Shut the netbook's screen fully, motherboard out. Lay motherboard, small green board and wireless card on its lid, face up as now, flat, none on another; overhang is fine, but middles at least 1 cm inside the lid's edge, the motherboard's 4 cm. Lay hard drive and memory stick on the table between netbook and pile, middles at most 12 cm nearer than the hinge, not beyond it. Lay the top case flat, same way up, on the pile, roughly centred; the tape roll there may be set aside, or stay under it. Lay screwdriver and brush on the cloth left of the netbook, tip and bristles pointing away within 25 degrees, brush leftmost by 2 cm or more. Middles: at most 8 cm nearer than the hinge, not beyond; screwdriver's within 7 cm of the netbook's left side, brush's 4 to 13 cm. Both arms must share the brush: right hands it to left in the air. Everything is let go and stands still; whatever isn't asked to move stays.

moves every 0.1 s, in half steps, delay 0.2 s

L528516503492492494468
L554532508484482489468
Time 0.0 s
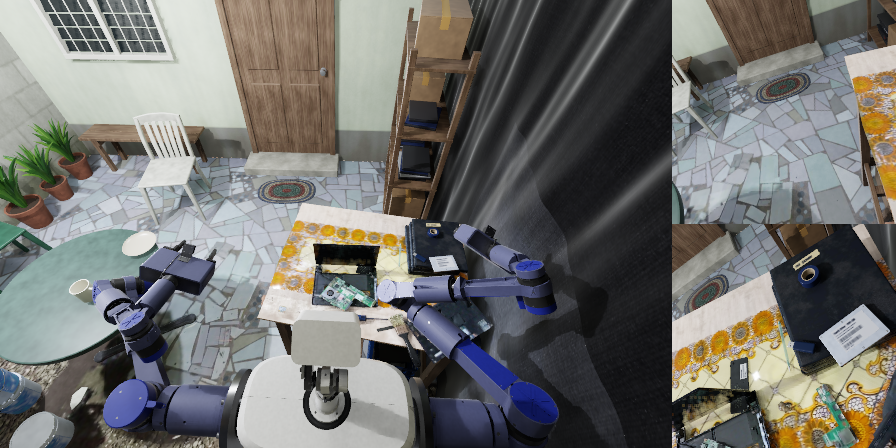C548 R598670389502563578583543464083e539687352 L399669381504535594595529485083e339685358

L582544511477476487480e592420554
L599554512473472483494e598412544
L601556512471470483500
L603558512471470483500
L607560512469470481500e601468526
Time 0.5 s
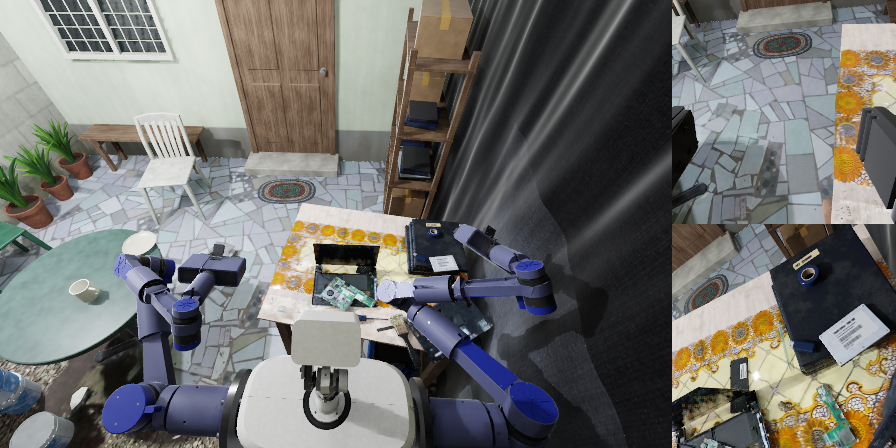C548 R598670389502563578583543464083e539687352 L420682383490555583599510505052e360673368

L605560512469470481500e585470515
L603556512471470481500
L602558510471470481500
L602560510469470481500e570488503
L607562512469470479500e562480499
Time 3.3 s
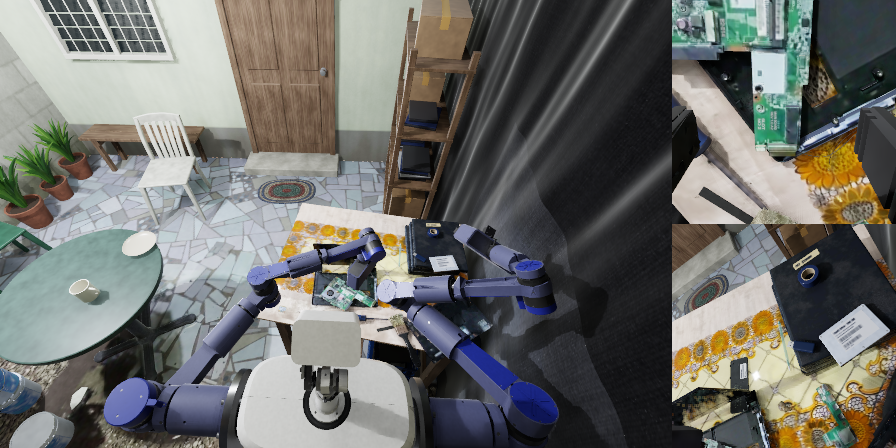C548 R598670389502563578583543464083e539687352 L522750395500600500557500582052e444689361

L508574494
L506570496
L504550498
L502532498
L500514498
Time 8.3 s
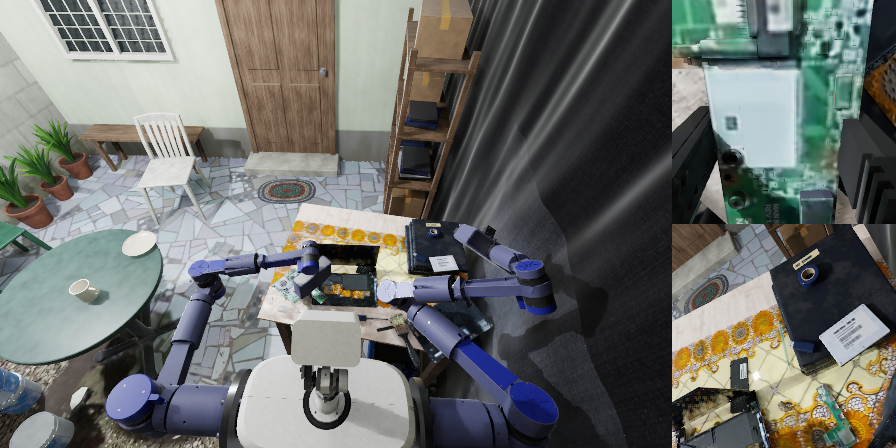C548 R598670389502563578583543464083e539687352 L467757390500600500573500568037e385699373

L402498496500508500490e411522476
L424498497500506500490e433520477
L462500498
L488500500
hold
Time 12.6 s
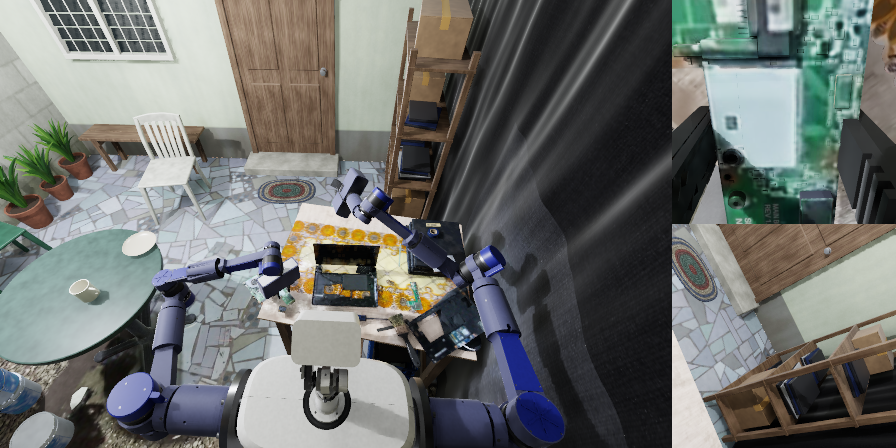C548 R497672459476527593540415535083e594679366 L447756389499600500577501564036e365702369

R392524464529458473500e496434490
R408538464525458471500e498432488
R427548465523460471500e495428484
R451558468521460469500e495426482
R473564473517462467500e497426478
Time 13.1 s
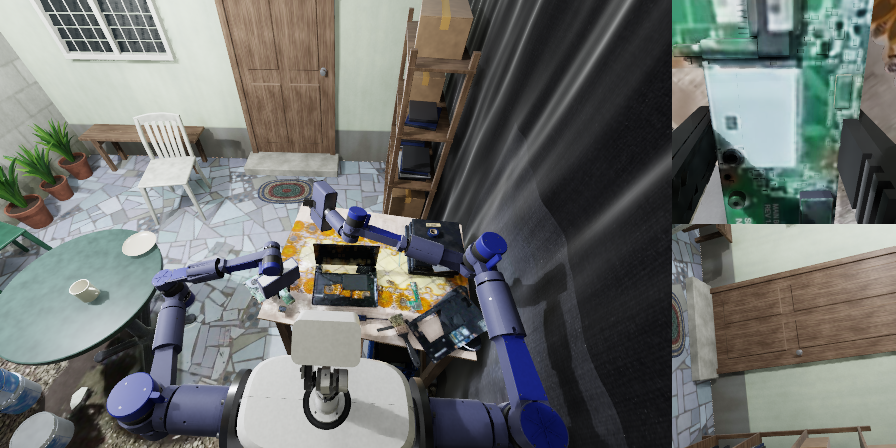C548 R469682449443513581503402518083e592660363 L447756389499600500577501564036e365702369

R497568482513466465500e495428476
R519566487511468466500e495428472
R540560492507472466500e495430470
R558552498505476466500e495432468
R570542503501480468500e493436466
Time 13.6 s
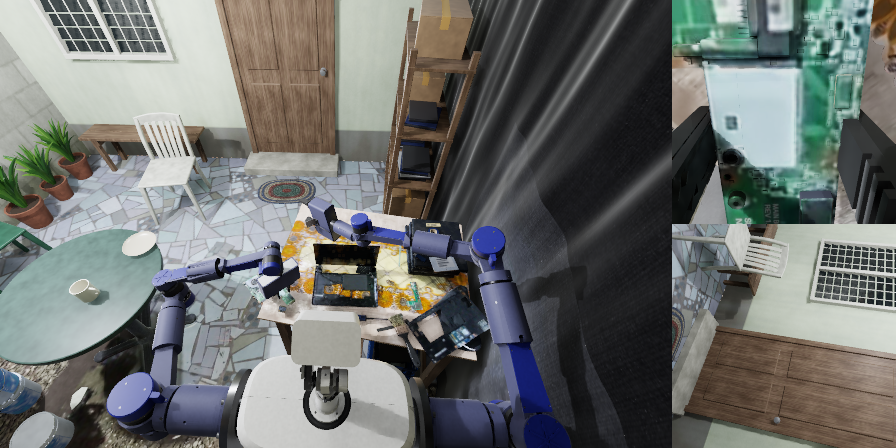C548 R471698445428526564472404507083e591643357 L447756389499600500577501564036e365702369

R580532507501482468500e493440466
R586520509501484470500e495446466
R590510508499488472500e495450466
R582500507497494478500e493456468
R578496505499494478500e493462472
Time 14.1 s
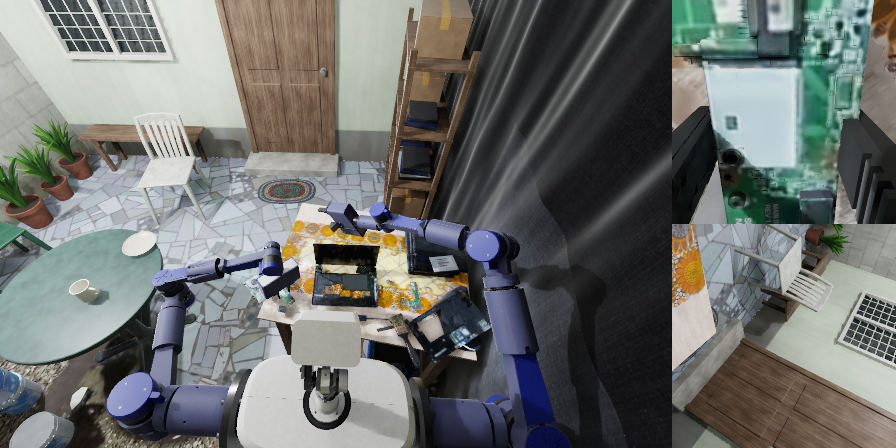C548 R495706447429548552444417501083e590627348 L447756389499600500577501564036e365702369

R568492505497496482500e493468476
R556492504497498486500e495476480
R540492500500498490500e495482486
R522496501e498490492
R508498502e500496498
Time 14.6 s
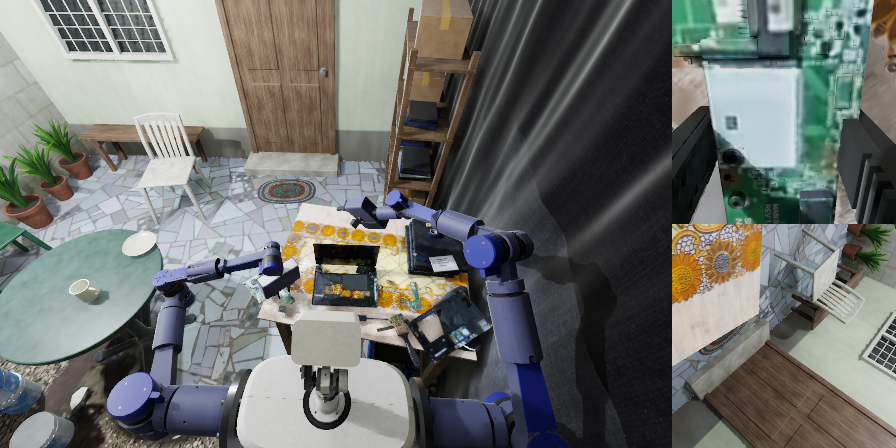C548 R509705448435558549434425501083e588621343 L447756389499600500577501564036e365702369

hold
hold
hold
hold
R503522484503492478460
R507542468508486456460
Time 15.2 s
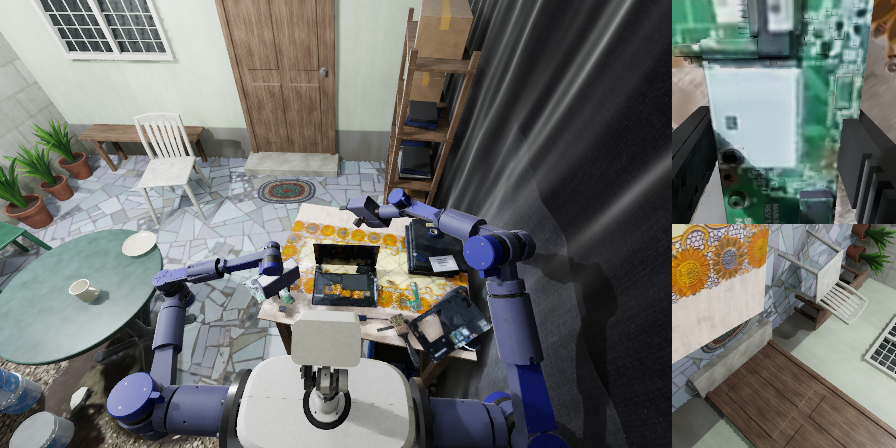C548 R510705448435558549434425500083e584619340 L447756389499600500577501564036e365702369

R506550460512482445460
R506556458512480441460
R504560458506486462460
R500566454503492482475
R501548468502498494492
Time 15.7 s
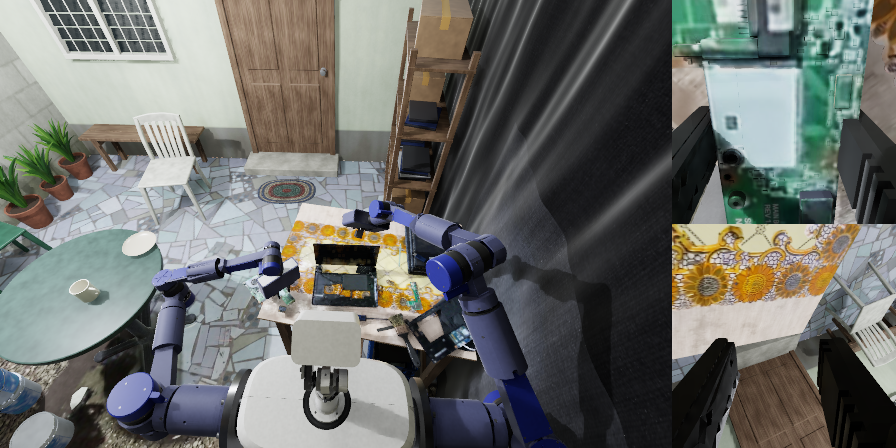C548 R511718438457577547410460484008e567616333 L447756389499600500577501564036e365702369

R497532478
R499514484
R499504482
R499502482
R497504482
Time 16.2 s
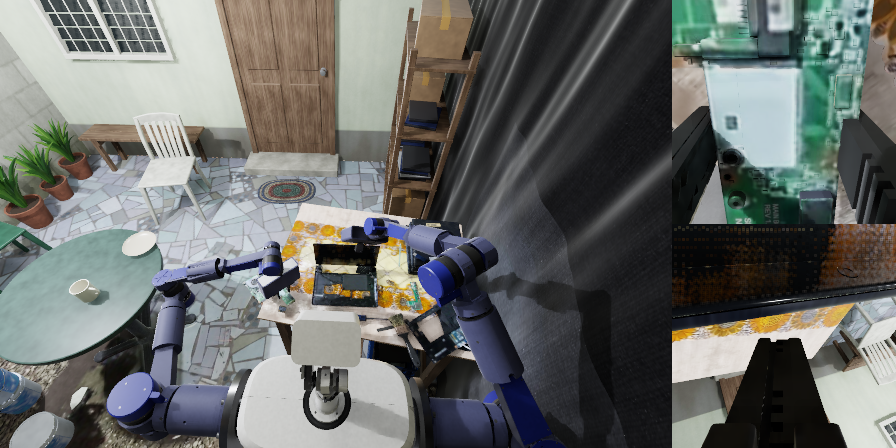C548 R512726432459578547409463483000e563615331 L447756389499600500577501564036e365702369

R497506484
R499506484498500500500
R499508482
R499506482
R499514470496500500500e512494498
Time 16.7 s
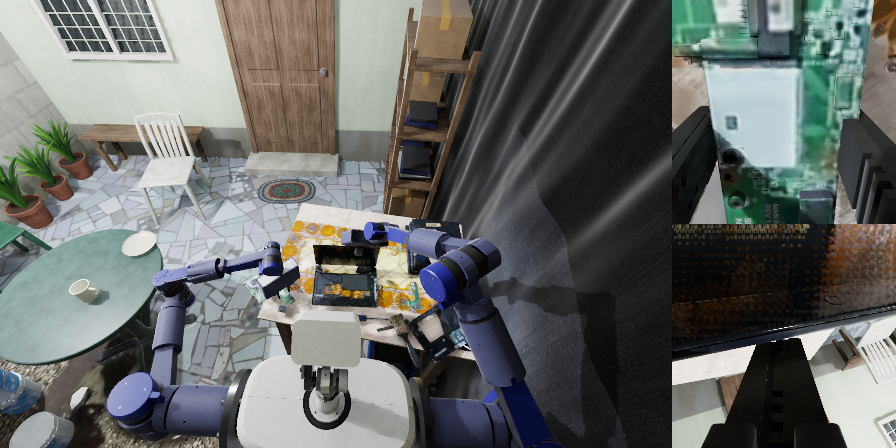C548 R512726428459578548409463483000e564614329 L447756389499600500577501564036e365702369

R498520460494500500500e512494498
R496526454490498500500
R496530454488500500500
R498532454486500501500
R498534456482500501500
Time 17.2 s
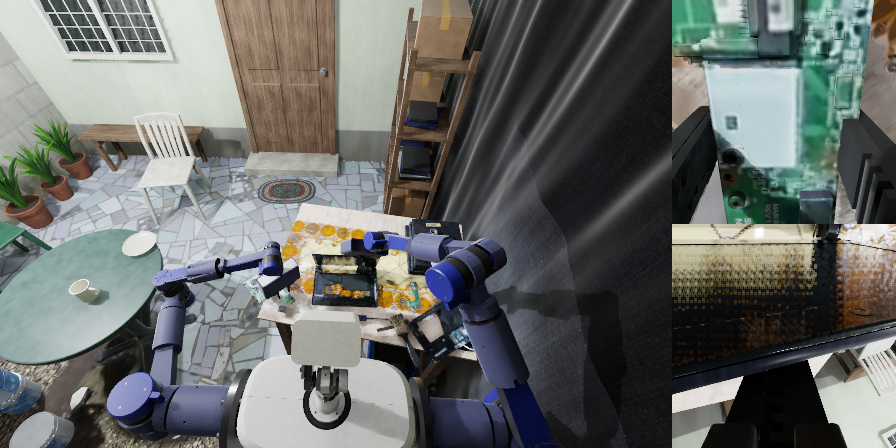C548 R511732418459581542409461485000e565613329 L447756389499600500577501564036e365702369

R496538458480500501500
R498542462480500501500
R499544466480500501500
R499546468480500501500
R499550472482500501500
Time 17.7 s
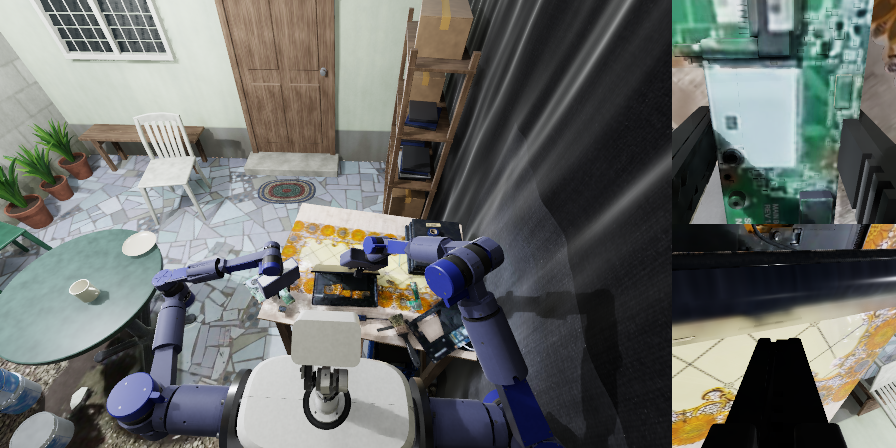C548 R511742408458587528409459492000e566616332 L447756389499600500577501564036e365702369

R499550474482500501500
R499552478482500501500
R499554482484500501500
R500550488486500501500
R500544492488500500500e515536535
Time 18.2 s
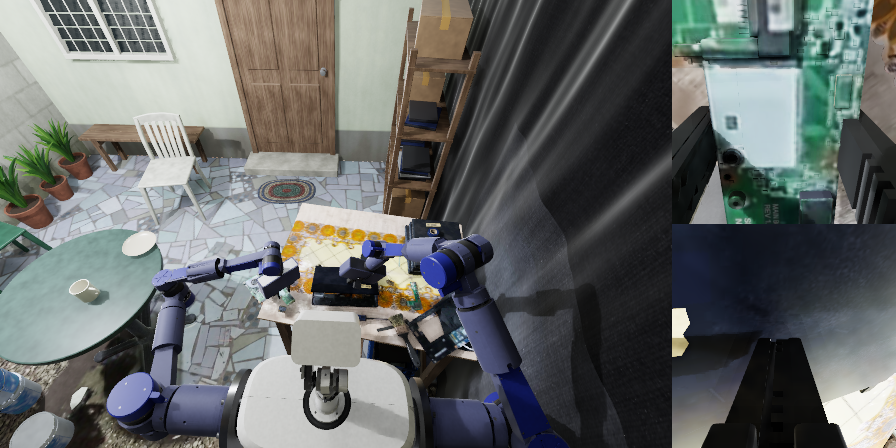C548 R510756401458590513409458499000e567623340 L447756389499600500577501564036e365702369

R500534494490500500500e515528527
R502524496494500500500
R500510498
R500502500
hold
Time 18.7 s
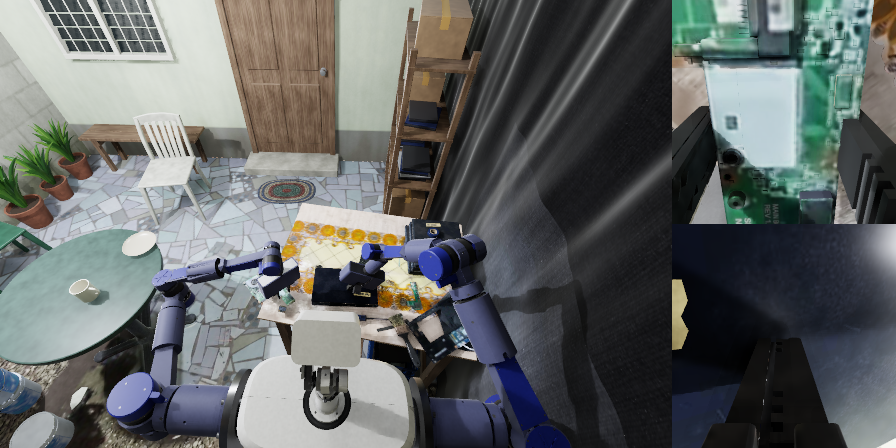C548 R510763400457590506410457502000e568629346 L447756389499600500577501564036e365702369

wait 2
R500504500
R500504500
hold
R500504500
R500506500
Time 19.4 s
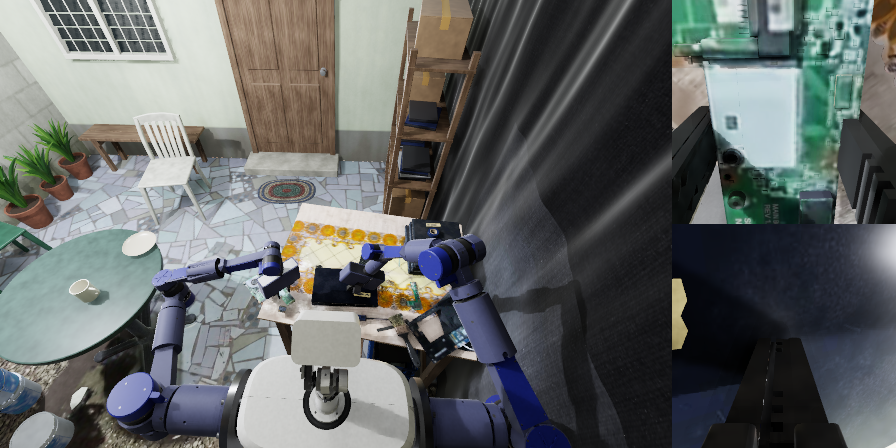C548 R510763400457590506410457502000e568630346 L447756389499600500577501564036e365702369

hold
hold
R500504500
R500506500
R500506500
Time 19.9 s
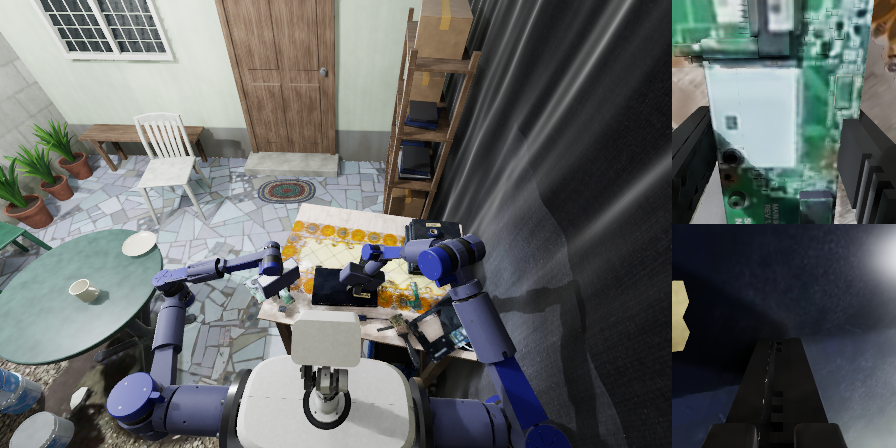C548 R510765399457590506410457503000e569630347 L447756389499600500577501564036e365702369

Re510504506
R500500500
hold
hold
hold
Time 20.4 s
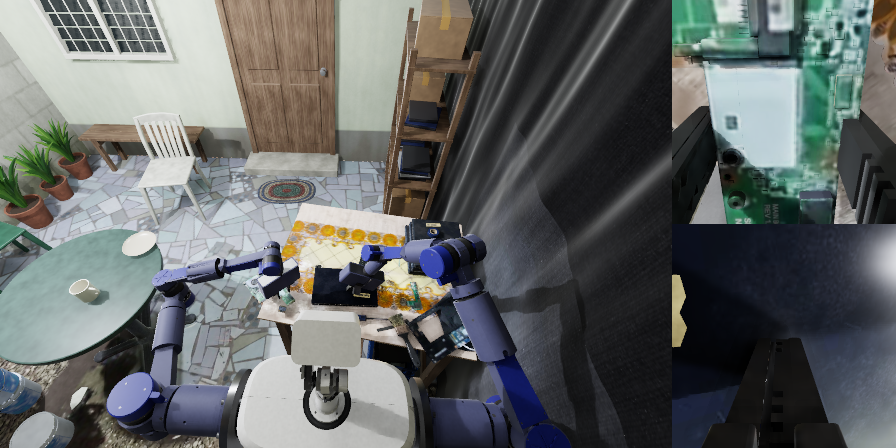C548 R510765400457590506410457502000e570629346 L447756389499600500577501564036e367702370

R512472498500500500540 L516500501500506500490
R522444493500500500540 L532500503500510500490
R553428484500498490532 L556500506500518500490
R577426473499494480515 L574502509500526500490
R597438468499490470500 L588502508500530500490
R609454464499486464500 L590500508500530500490
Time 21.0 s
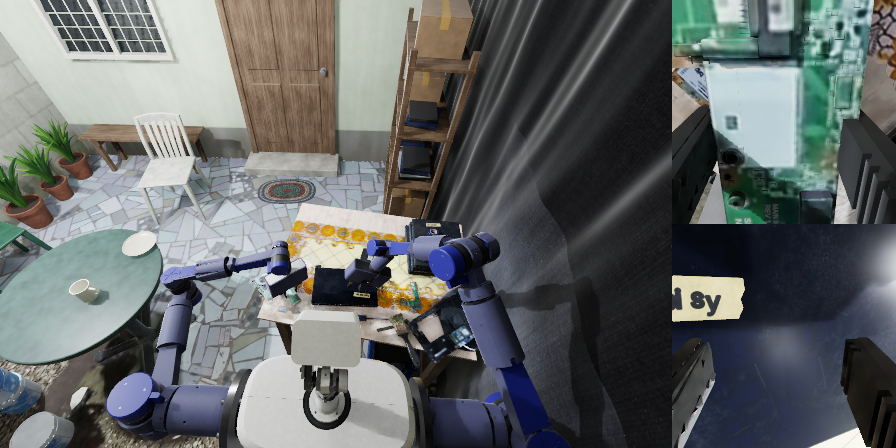C548 R521752396464593505407464501042e570621339 L458757390500600499585501553036e376701372

R610460460498486462500 L590500508502530500490
R609460462500486462500 L590500508502530500490
R585468469501488470500 L590500508500530500490
R565476477499492478500 L588500508500530500490
R534488489500496488500e508490488 L590502506500530500490
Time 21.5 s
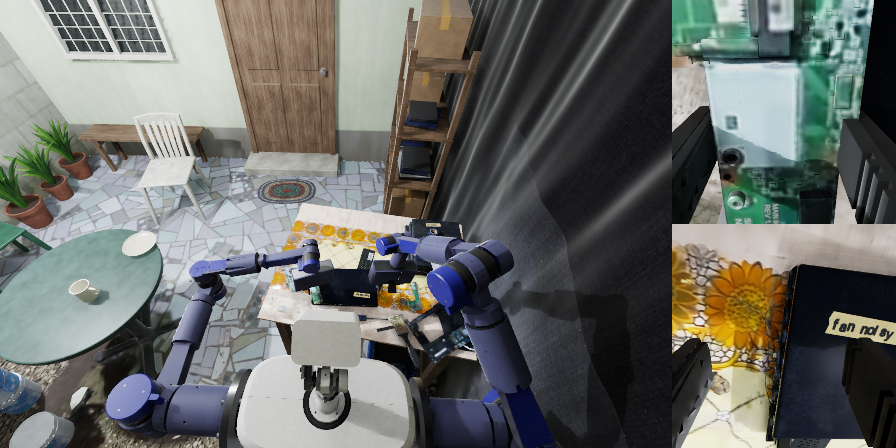C548 R548741386495600501401495489042e565609324 L481757393500600500597500526036e399697374

R510496498e516496501 L590502508500530500490
L588506508500530500490
L586512507500530500490
L552528502500516500490
L520540499
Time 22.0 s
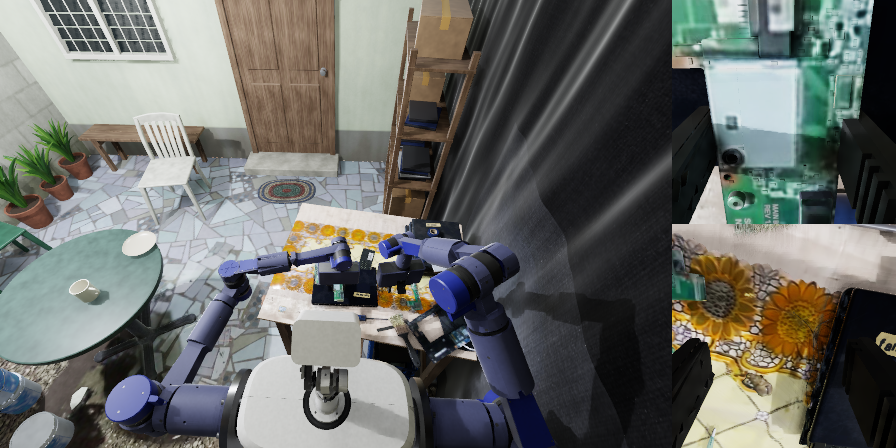C548 R553740385501600501401501487042e565607321 L506759396500600500600500496036e420695371

L504534500
Re516498505 L500522498e502524496
Re516498505 L500512500e500518498
L500506500
hold
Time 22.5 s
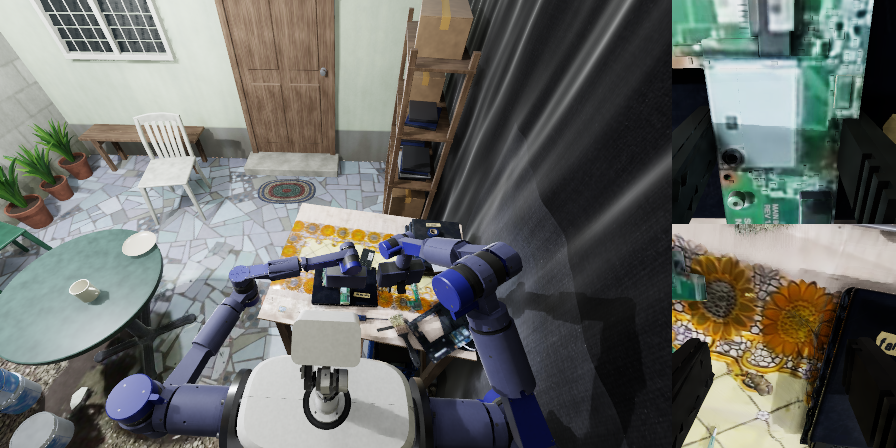C548 R553740385501600501401501488042e566607322 L507766396499600500600501496036e425698369

hold
hold
hold
hold
hold
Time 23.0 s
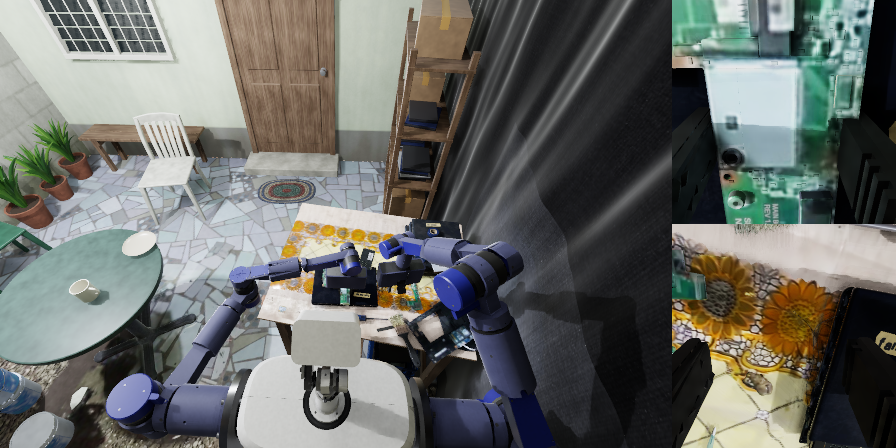C548 R553740385501600501401501487042e567607322 L507766396499600500600501496036e425699369

hold
L500500500500500500514
L500500500500500500509
L500500500500500500506
hold
hold
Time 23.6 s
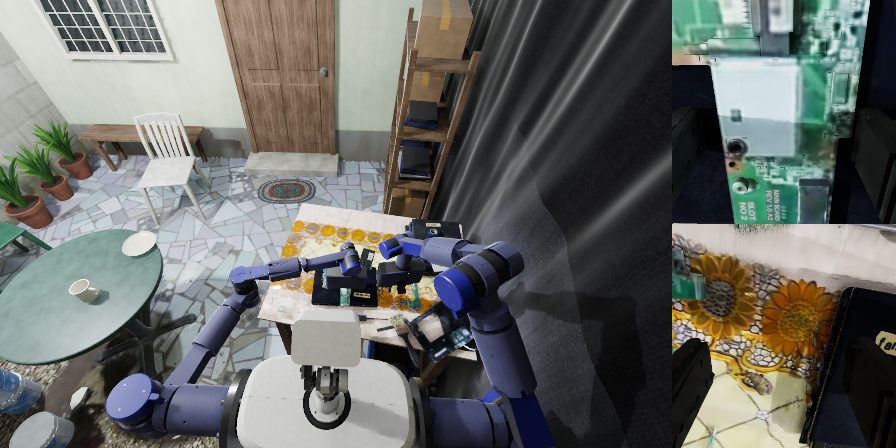C548 R553740385501600501401501487042e567607322 L507766396499600500600501496046e425698369

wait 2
L500472500
L498446500
L458452494500504500500
L419470487500508500500
L399492486500508500500
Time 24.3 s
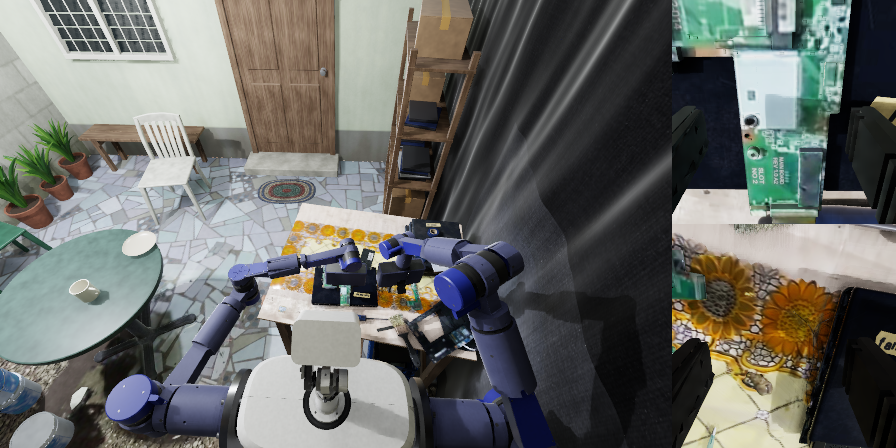C548 R553740385501600501401501487042e567607322 L502757394500600500600501493046e417697371

L390506490500508500500
L385512487500510500500
L385512485500508500500
L385512485500508500500
L387512485500508500500e391534482
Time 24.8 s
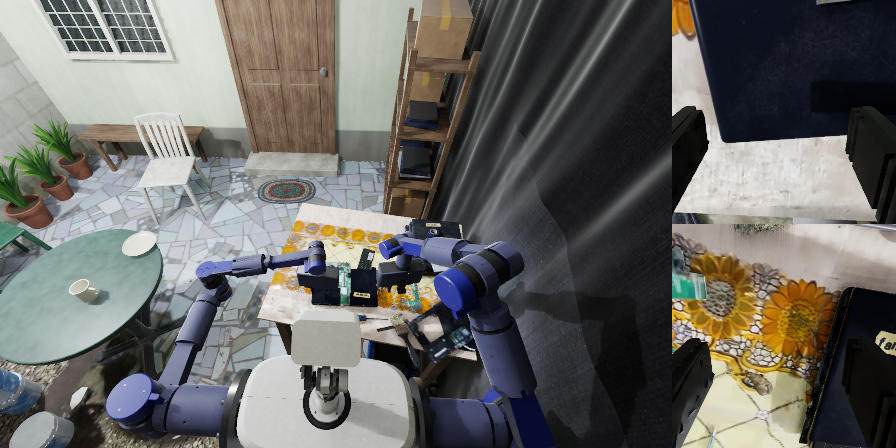C548 R553740385501600501401501487042e567607322 L475758391499600500599501485046e393700373

L389510484500508500500e397534476
L393512484500508500500
L416510489500506500500
L436506493500504500500
L466502495
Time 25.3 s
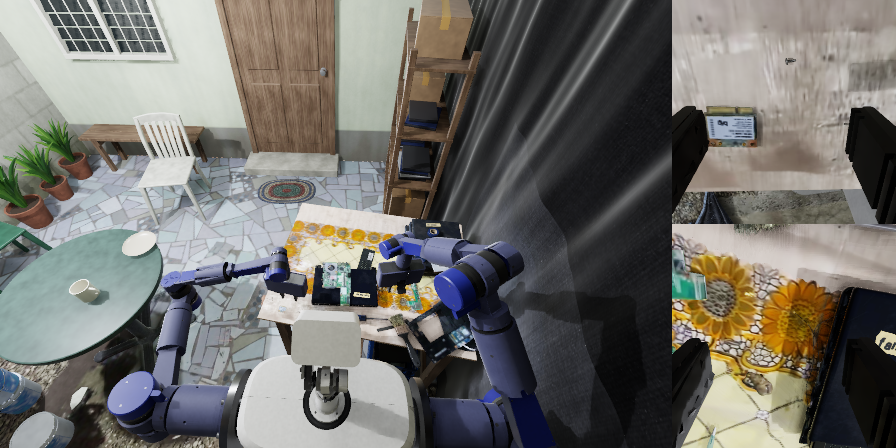C548 R553740385501600501401501487042e567607322 L448761387499600500597501478046e369706369

L490502498
hold
hold
L501516486
L501532474
L501546476498502500500
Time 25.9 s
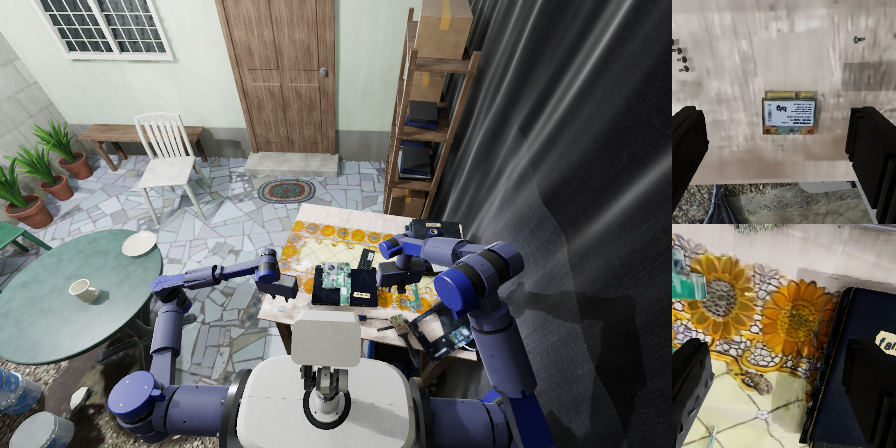C548 R553740385501600501401501487042e567607322 L444763385500600501597500476046e362709366

L501552486
L500538492
L500524496
L500512500
L500504500
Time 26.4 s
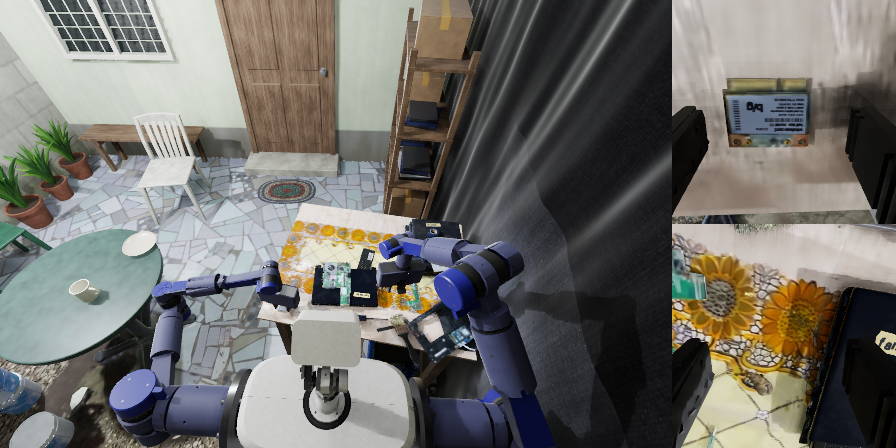C548 R553740385501600501401501487042e567607322 L445772382500600500597500476046e362713364

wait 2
L500502500
L500504500
L500506500
L500504500
L500504500
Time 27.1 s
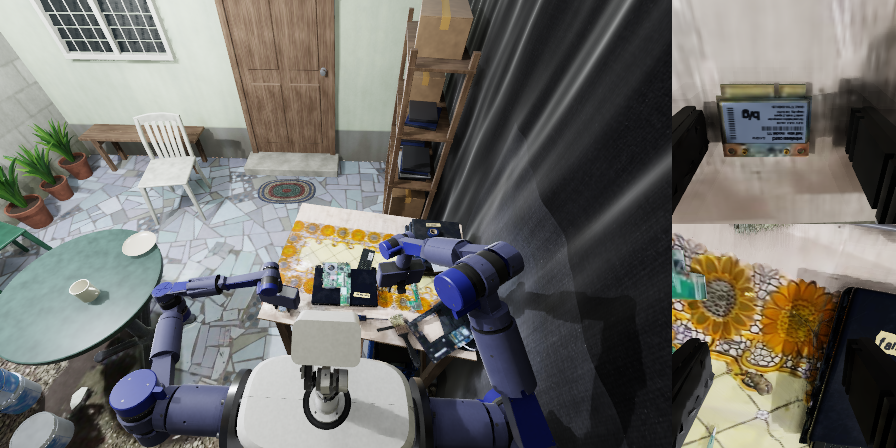C548 R553740385501600501401501487042e567607322 L445773382500600500597500476046e361714364

L500504500
L500504500
L500504500
L500504502
L500500500
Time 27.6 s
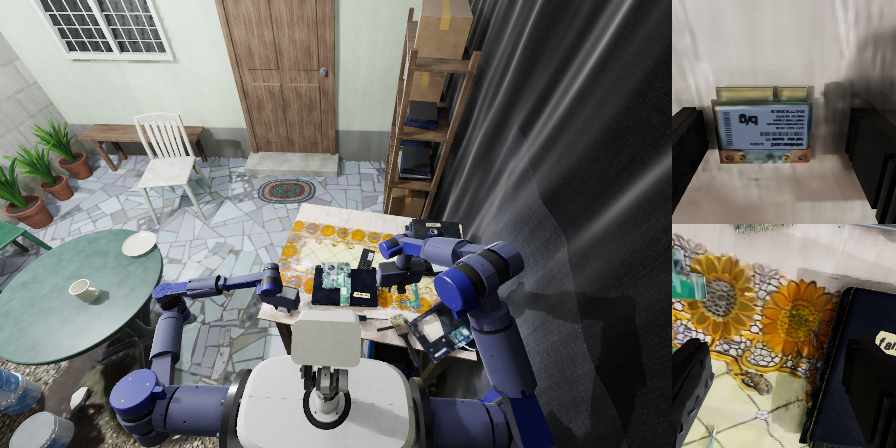C548 R553740385501600501401501487042e567607322 L445774381500600500597500475046e361714364

L500500500
L500500500
L500498500
L500496498
hold
L500500500500500500460
L498500500500500500460
L498500500500500500468
L500500500500500500473
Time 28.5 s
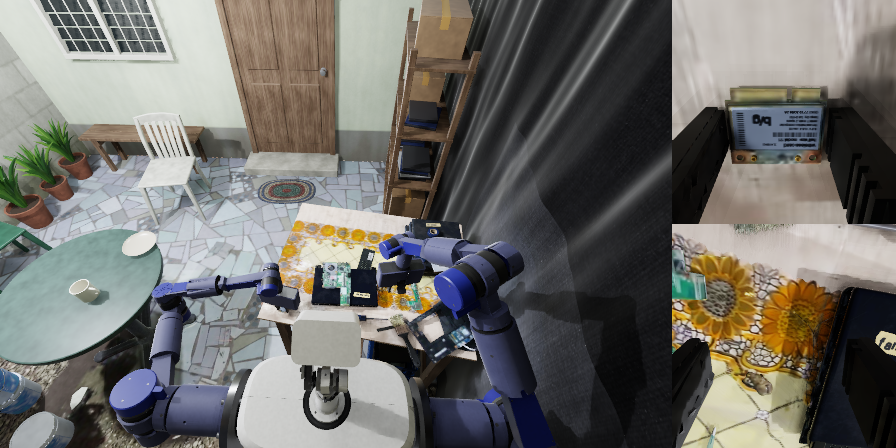C548 R553740385501600501401501487042e567607322 L445774382500600500597500475029e361714364

L500500500500500500473
L500500500500500500473
L500484500
L500468500
L508438504
L518416505
L565438515502492500490
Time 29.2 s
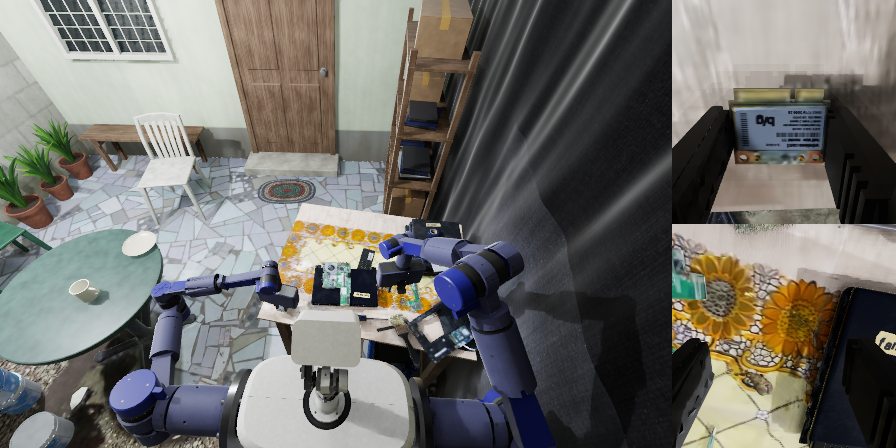C548 R553740385501600501401501487042e567607322 L445767381499600499597500476029e365711366

L605472526502484500490
L621492527500484500490
L623498527500484500490
L619500525500486500490
L615502525500486500490
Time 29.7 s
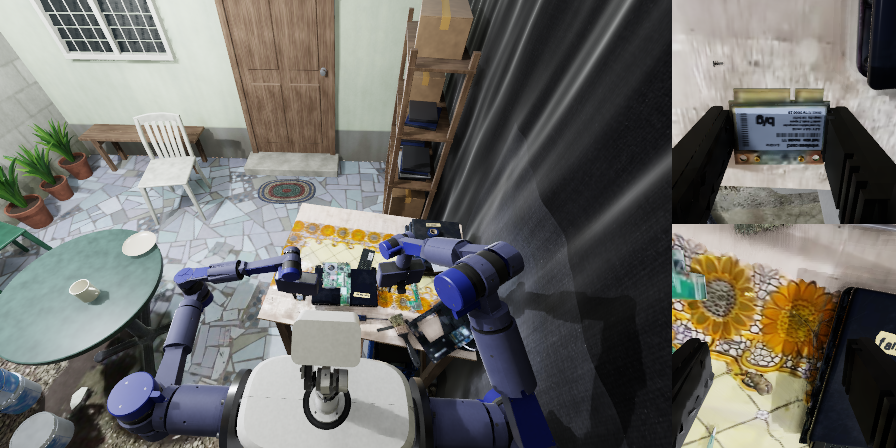C548 R553740385501600501401501487042e567607322 L469759388500600500599500489029e384705372

L573522515502490500490
L532540505e528526493
L508536500e508528494
L500524500
L500512498
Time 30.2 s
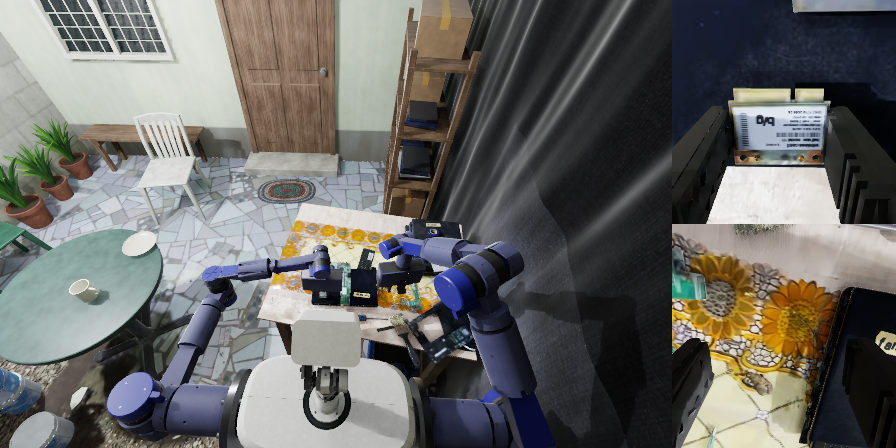C548 R553740385501600501401501487042e567607322 L485765392499600500600501496029e402704373

hold
hold
hold
L500500500500500500519
L500500500500500500519
L500500500500500500514
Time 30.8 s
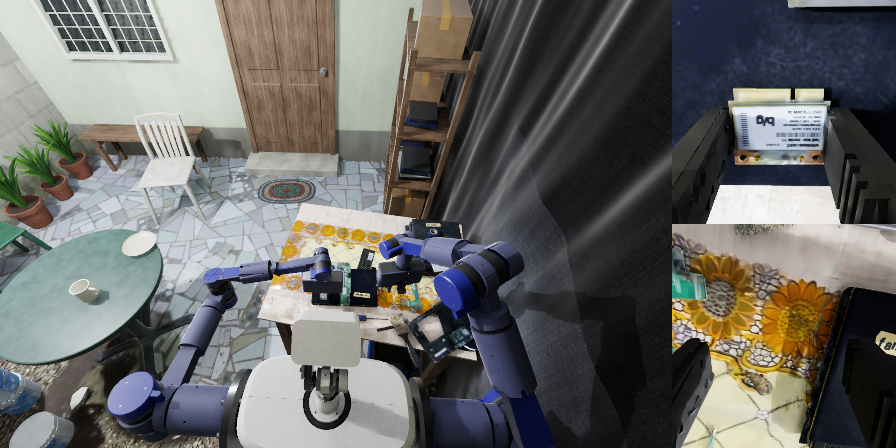C548 R553740385501600501401501487042e567607322 L485766391500600501600500496040e402706373

hold
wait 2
R528510507 L500470500
R557520514500502500500 L498442500
R587530521 L461436486500504498500
R605538526498504500500 L425444467500508500500
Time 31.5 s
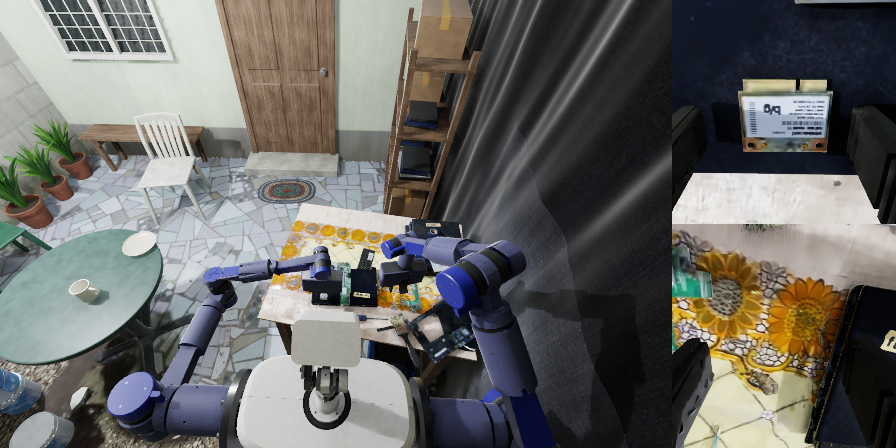C548 R558741386501600501401501488042e571608325 L485761392499600500600501496047e399704373

R607546526498506500500 L402456460500510500500
R601552524 L398464456500510500500
R559560514 L394468456500508500500
R518566503 L394468454500510500500
R502540500 L396470456500510500500
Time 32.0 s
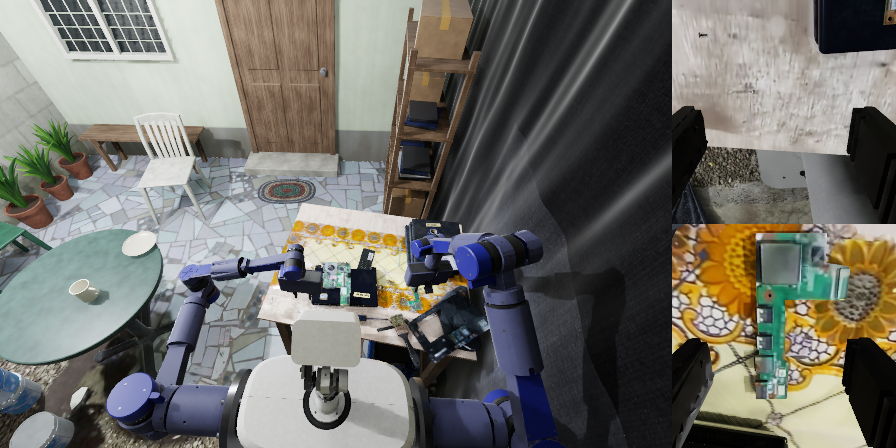C548 R582756392501600500400501490042e583613335 L459747379500600501599500485047e378702372

R502510500 L398470458500510500500
L419476465500508500500
L437482475e451508480
L467492487e478508489
L492498496
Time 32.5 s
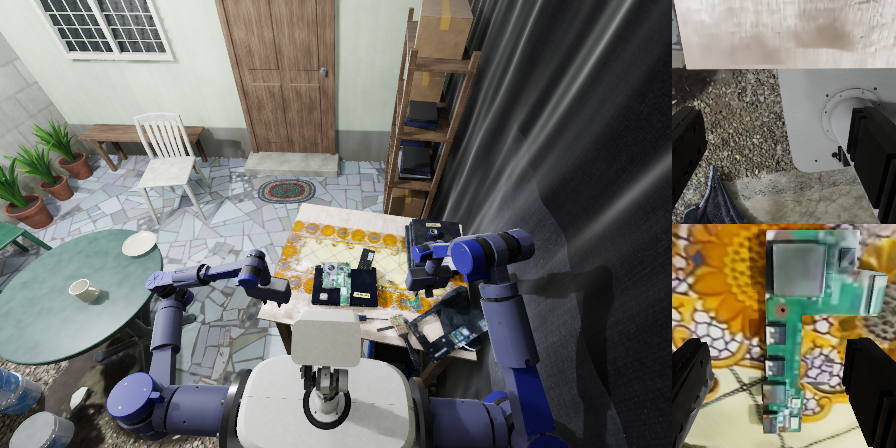C548 R582759391501600499400500490042e584617339 L439741370500600501598500479047e361703368

hold
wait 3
R497520514
R493538528
R495552524
R497558518
